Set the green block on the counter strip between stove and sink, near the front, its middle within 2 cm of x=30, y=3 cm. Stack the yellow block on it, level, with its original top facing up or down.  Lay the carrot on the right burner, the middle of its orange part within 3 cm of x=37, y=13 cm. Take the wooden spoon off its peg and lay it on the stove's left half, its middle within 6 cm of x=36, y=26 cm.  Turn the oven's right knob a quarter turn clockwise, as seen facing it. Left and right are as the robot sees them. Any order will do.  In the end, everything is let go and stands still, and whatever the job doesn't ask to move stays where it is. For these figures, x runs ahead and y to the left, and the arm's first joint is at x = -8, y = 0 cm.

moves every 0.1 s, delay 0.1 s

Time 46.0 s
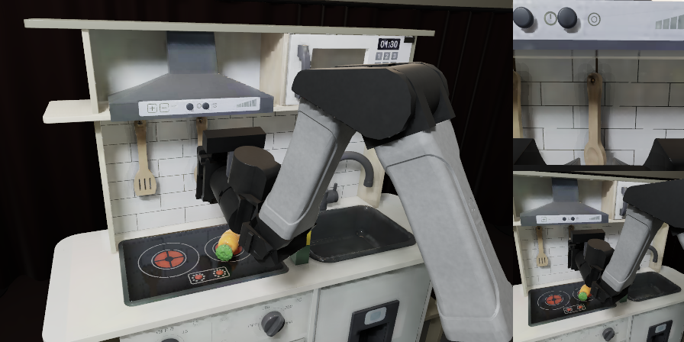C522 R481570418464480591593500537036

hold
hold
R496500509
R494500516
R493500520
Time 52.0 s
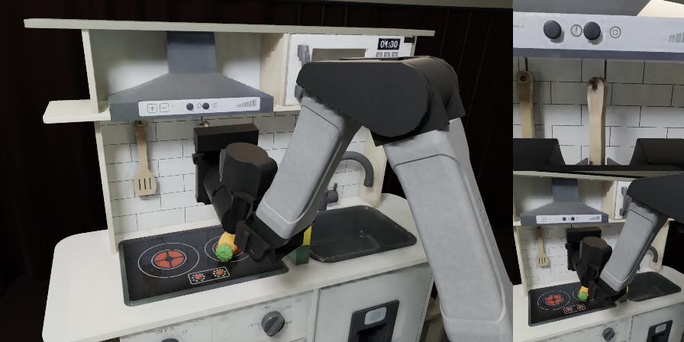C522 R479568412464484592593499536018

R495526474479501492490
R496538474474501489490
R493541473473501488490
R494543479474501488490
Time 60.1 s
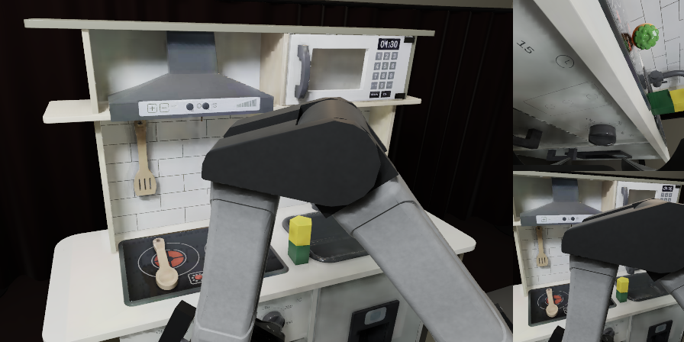C522 R510620364515529595542412521056

R498497511505499500500
R499497511505499499500
R498496508505499499500
R497494506505499500500
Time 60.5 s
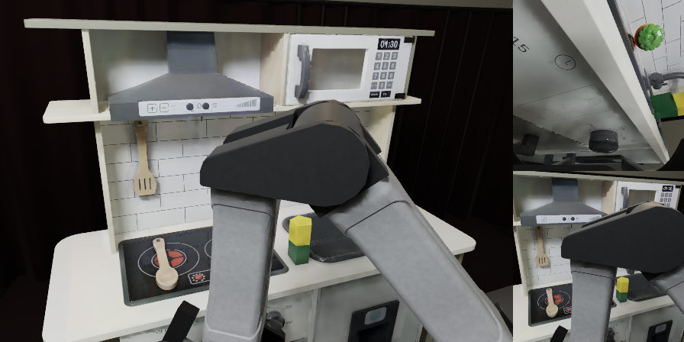C522 R510621366514528595541411520056

R497493504504499500500
R499493503504500500500
R499493502504500500500
R500493502503501500500
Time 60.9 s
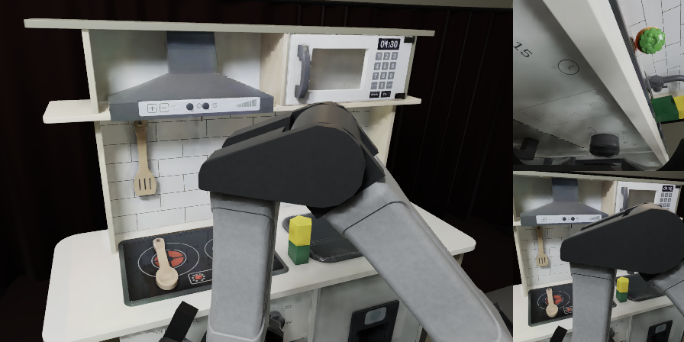C522 R510621367513526596541411519056

R501495502
R501496501
R500497501
R500498500
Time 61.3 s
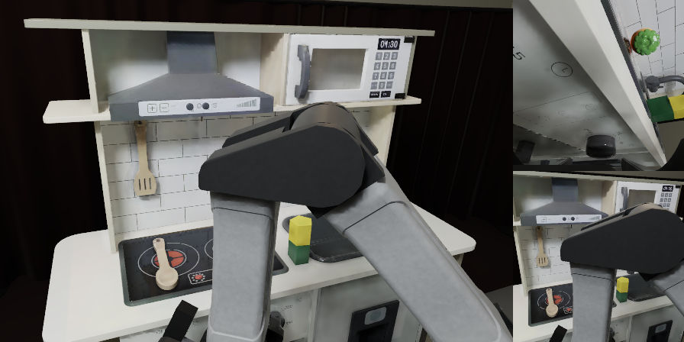C522 R510620368513524596541410517056

hold
hold
R503501506
R506502511
R507504514
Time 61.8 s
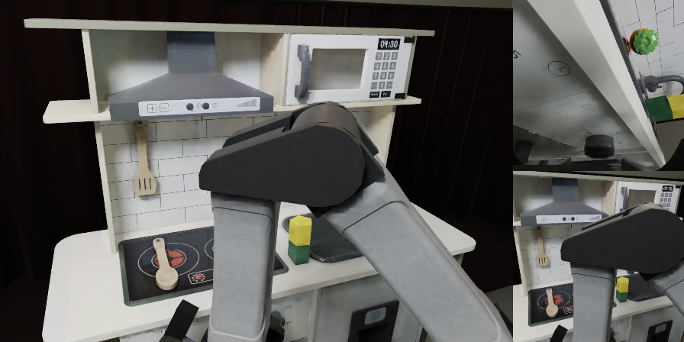C522 R511620368514524596540410516056

R502504513501499502500
R497505510500498502500
R496507508500497502500
R498507508
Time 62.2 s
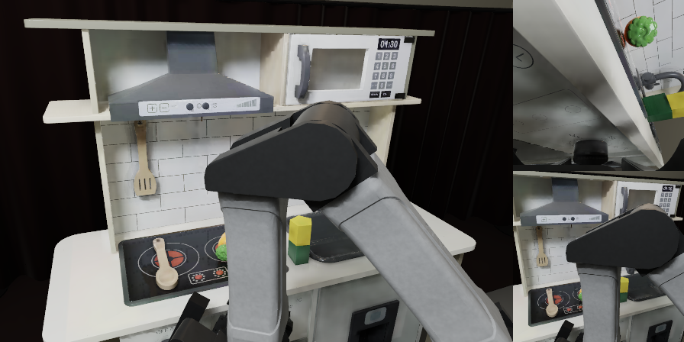C522 R514620372516522596540410514056

R498508506
R498508506498498501500
R497508505498497501500
R498508504497497501500
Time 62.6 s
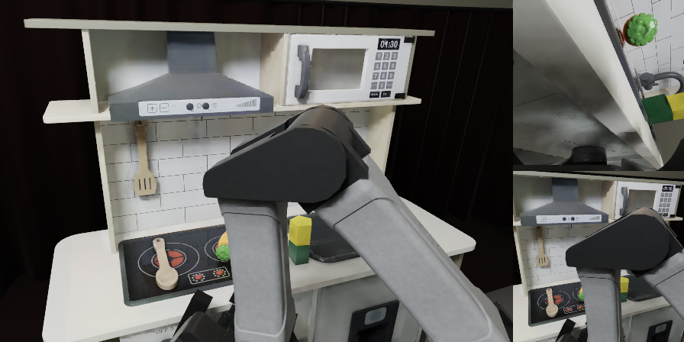C522 R515620374516521597540409513056

R498509502497497501500
R497508500497497501500
R496508500498497500500
R497508500498498500500
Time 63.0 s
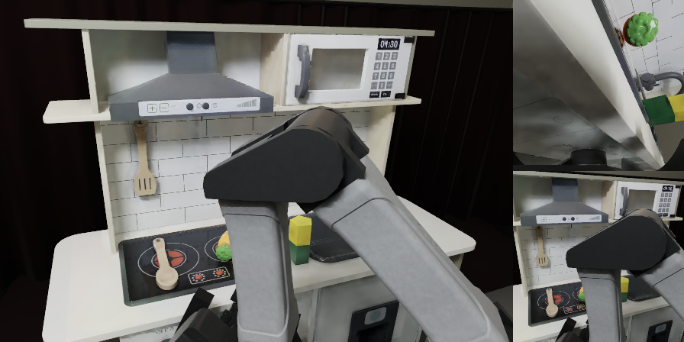C522 R515620375516521597541410513056

R497508499497498500500
R497506499497498500500
R497504500
R498503500
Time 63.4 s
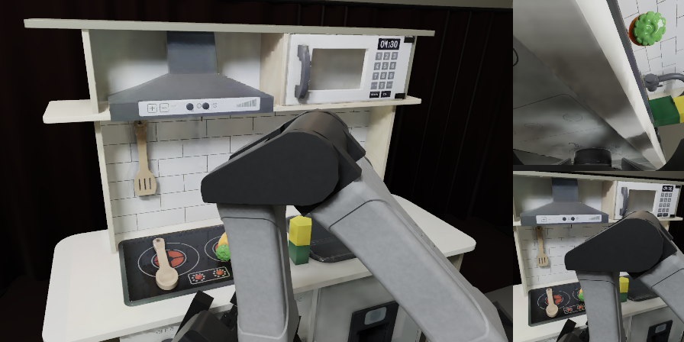C522 R515621375514522596540410515056

hold
hold
R500500500500500500466
R500500500501500500466
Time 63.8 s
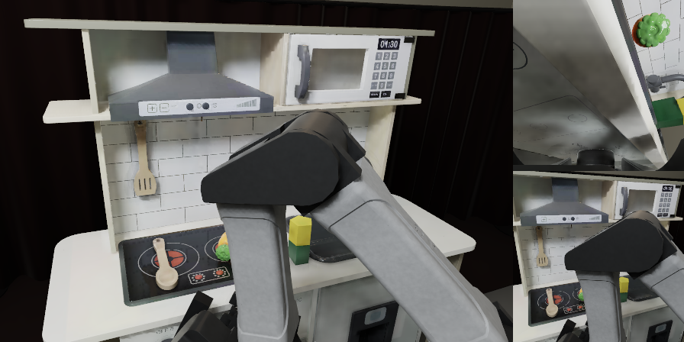C522 R514622375514523596541410516050

R501500500501500500479
R501499500501500499487
R501498500501501500487
R501499500501501500487
